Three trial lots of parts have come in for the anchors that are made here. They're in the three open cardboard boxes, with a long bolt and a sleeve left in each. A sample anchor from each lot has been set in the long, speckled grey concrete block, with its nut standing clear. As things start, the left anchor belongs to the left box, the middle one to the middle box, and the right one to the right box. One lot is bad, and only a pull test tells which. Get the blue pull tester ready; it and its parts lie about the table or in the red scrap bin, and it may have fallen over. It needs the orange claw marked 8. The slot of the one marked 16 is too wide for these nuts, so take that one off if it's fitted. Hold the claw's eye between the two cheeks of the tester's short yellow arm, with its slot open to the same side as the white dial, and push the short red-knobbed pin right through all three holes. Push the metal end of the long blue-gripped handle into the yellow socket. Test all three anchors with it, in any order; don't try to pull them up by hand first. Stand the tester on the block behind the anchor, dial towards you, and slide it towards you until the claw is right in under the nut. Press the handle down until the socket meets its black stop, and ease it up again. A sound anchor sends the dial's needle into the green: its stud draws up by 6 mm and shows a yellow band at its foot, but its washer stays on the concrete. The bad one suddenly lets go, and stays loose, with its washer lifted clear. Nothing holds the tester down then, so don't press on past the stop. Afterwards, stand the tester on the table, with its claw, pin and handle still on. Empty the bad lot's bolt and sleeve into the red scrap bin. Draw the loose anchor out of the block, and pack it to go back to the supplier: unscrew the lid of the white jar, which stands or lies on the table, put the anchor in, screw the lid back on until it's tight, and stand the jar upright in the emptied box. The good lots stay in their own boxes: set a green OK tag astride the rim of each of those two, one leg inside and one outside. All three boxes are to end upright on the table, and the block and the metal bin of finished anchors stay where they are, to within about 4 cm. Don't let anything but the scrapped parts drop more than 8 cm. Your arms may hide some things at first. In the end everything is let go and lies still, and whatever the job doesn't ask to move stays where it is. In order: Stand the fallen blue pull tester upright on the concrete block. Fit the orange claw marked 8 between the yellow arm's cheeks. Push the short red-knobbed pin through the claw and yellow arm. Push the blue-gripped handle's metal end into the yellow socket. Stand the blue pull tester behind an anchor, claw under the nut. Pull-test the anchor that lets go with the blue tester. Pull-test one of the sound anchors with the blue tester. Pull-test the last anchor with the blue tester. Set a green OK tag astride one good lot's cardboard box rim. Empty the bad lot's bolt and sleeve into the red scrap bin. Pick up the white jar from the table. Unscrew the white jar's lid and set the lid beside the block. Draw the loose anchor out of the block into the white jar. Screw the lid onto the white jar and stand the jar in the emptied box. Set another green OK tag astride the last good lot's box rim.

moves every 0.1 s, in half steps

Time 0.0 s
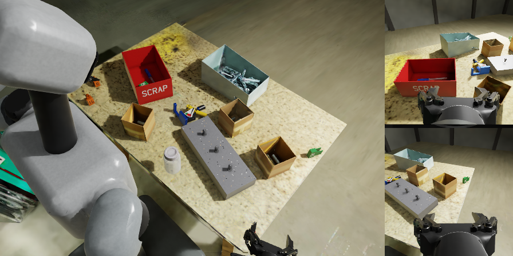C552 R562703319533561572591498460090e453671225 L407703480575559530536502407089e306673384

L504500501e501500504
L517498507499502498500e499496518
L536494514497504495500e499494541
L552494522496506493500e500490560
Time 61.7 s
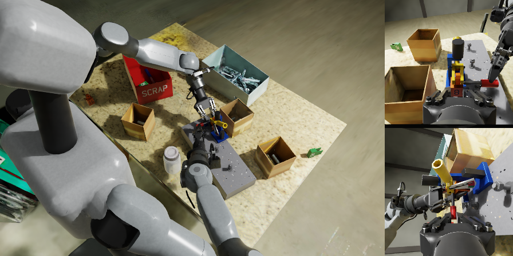C552 R514737438501529596513595471014e538695281 L529747442542563435414504449027e429652465

R512496501 L488508482497504503490
R512496501 L488508482
R512496501 L492508490e502510499
R512496501 L499508502497502503490e502522499
R512496501 L502508509e502524499
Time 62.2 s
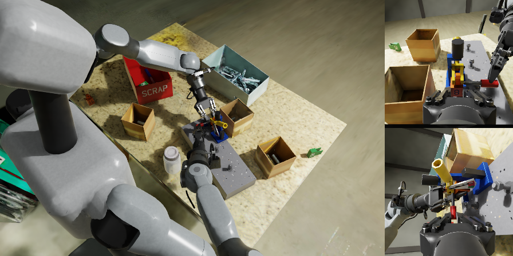C552 R514737438501529596513595471014e538695281 L529747442540563433414502450027e429654465

R512496501 L502508509e500512500
R510496501 L501506504
R506498500
R506498500
R506498500
R504498499
R504498501
R504498501
R504498501
R504498501
R504498501
R504498501
R504498501
R504498501
R501498496e499500496
R495494486503504497490e496498491
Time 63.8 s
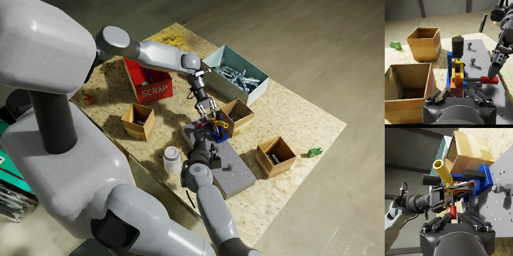C552 R516737438503529596513595471015e538695280 L529748443540563434414502449027e429655464

R492492483505504497490e495498488
R489496489e498498491
R487502494
R486502496
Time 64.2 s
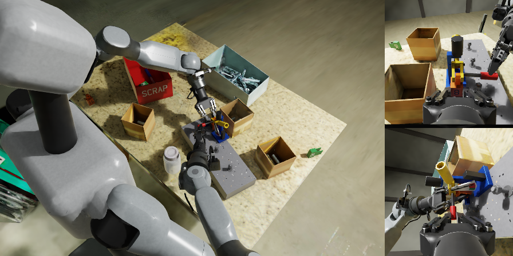C552 R516736436505527596514595473015e538694279 L529748443540563434414502449027e429655464

R486502496
R486502496
R486502496
R488502497
R490502497
R492502498 L504498501
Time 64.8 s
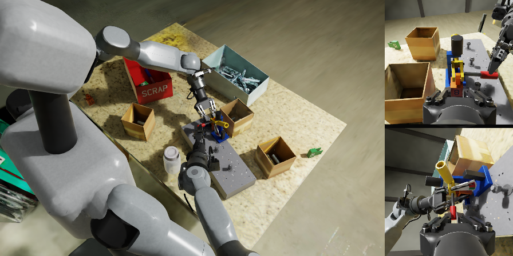C552 R516736436505527596514595473015e538694279 L529748443539563433413501450027e429655464

R492502500 L504496501
R492502500 L504496501
R494502500 L504496501
R494500500 L505496504
R496500501 L505496504
R496500501 L505496504
R496500501 L505496504
R496500501 L505496504
R496500501 L505496504
R496500501 L503496503
L504496501
L504498501
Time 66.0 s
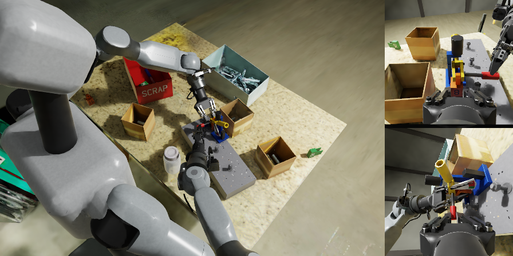C552 R515736436504527596514595473015e538694279 L529748443540563434414501450027e429655464

hold
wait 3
R500500500498492499490 L501498498501496498490
R501500498498486501490
R521496499500490500490 L494500498500498500490
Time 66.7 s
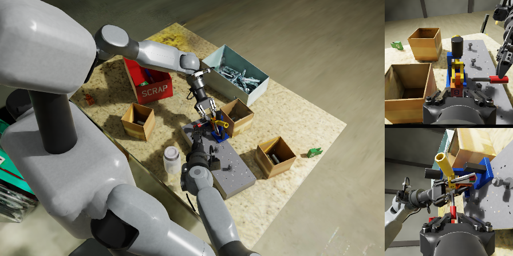C552 R512736436496528596514595473015e538693278 L529748443542563434415502448027e428655465

R527498501500492500490 L498502499500496500490
R522500502 L496502499
R524498502 L496500499
R516498502
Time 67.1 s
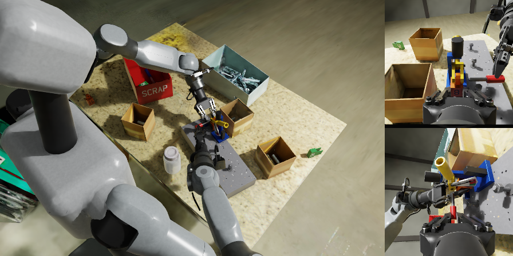C552 R514736436493528596515595473015e539691277 L530748443543563435416502446027e427654465

R514498502
R514500502 L496502501
R514500502 L496502501
R514500502
R512498501
R512498501
R510498503
R510500503
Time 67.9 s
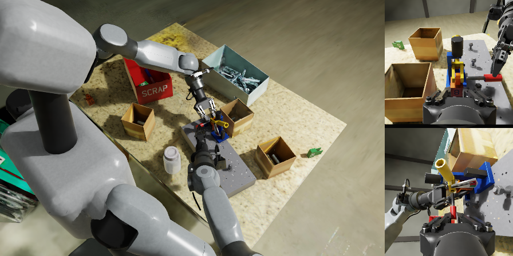C552 R514736436493528596515595473015e539691277 L529748443543563435416502446027e427654465

R508500500
R506500502
R506498502
R506498502
R506500502
R506500502
R506498502
R506498500
R506500500
R506500502
R506498502
R508498502
R510498503
R510498503 L499500502
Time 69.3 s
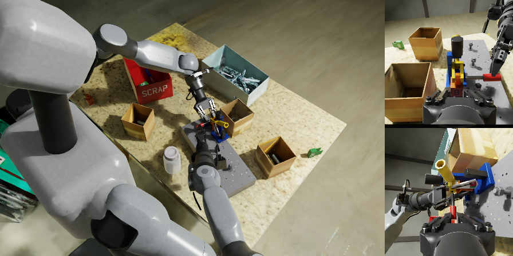C552 R515736436493528596515595473015e539691277 L529748443543563435416502446027e427654465

R512498503
R510500503
R510500503
R508500502
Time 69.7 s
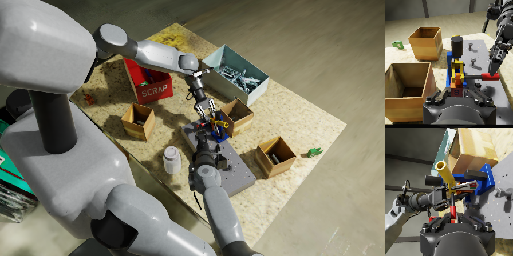C552 R515736436493528596515595473015e539691278 L529748443543563435415502447027e427654465

R506500502
hold
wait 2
R506500502
R507500504
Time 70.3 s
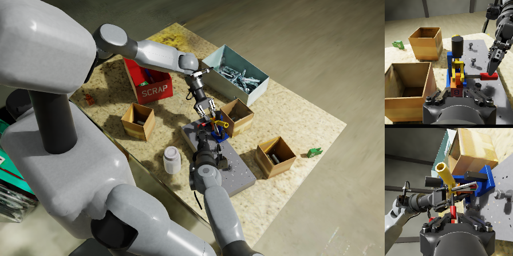C552 R516736437493528596515595473015e539691278 L529748443543563435416502447027e427654465

R507500504
R507500504
R509500505
R509500505
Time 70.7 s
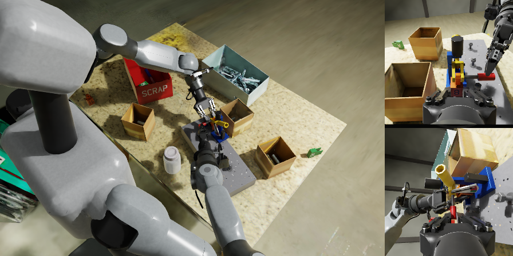C552 R517736437493528596515595473015e539691278 L529748443543563435416502447027e427654465

R509500505
R509500505
R506500502
hold
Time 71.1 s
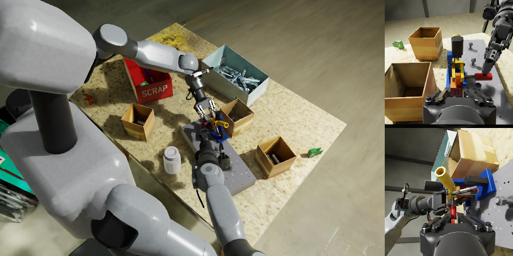C552 R518736438493528596515595473015e539691279 L529748443543563435416502446027e427654465

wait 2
R505500504
R509500505
R511500505
R509500505
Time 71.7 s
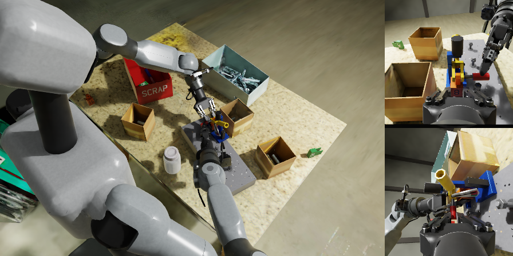C552 R519736439493528596515595473015e539691279 L529748443543563435416502446027e427654465

R509500506
R509500506
R507500504
R507500504
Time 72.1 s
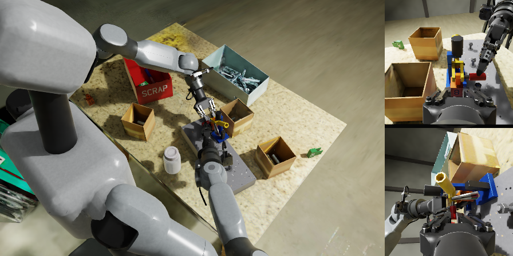C552 R521736440493528596515595473015e540691280 L529748443543563435416502446027e427654465

R509500505
R509500505
R507500504
R507500504
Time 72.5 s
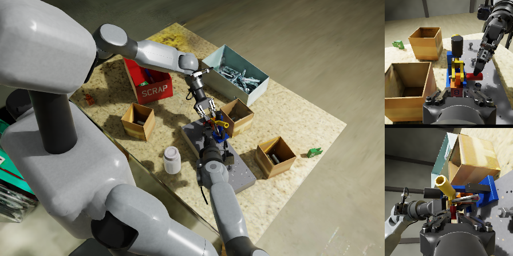C552 R522736440493528596515595473015e540691280 L529748443543563435416502446027e427654465

R507500506
R509500506
R505500504
R504500501
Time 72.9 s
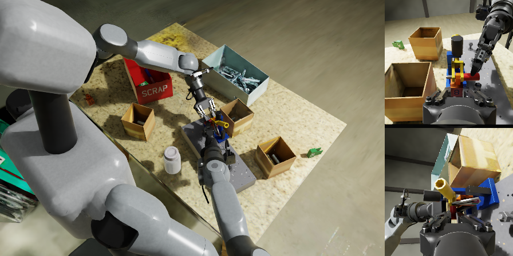C552 R523736441494528596515595473015e540691281 L529748443543563435416502446027e427654465

R502498501
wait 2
R502500501500502500514 L500500500500500500514
R502500501500502500514 L500500500500500500513
R500500500500500500511 L500500500500500500510
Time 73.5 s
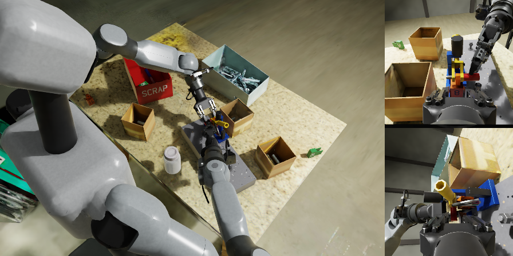C552 R524736441494528596515595473025e540691281 L529748443543563435416502446037e427654465

R496500501
hold
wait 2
R499498489 L494492507
R500494477 L489484516
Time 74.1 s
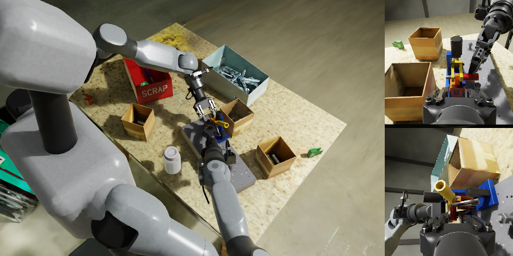C552 R524736440494528596515595473027e540691280 L528747444543563435416502447038e426654466

R496490468 L488480522
R494492467 L490480520
R494494478 L494488513
R495492480 L494486513
